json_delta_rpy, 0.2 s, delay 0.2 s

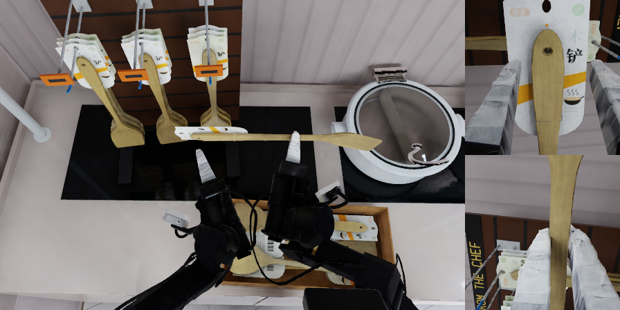R 398 44 414, 97 -20 13, 12 -2 -99, 16. L 351 234 407, 91 40 12, -14 1 99, 49. Camera 72 161 1042, 42 2 -91, 3 -100 0

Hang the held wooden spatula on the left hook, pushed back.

{"right": {"grip": 0.00}, "left": {"position": {"x": 11.7, "y": 1.6, "z": -2.2}, "rotation": {"roll": -0.5, "pitch": 0.2, "yaw": 0.1}}}
